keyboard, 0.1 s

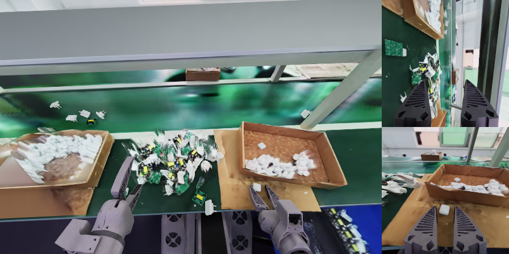R 260 626 148, 2 58 81, 100 -1 -2, 54. L -192 464 158, 2 38 93, 0 -93 38, 119. Camera 646, -2 80 60, 100 2 0

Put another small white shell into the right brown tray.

R> z2
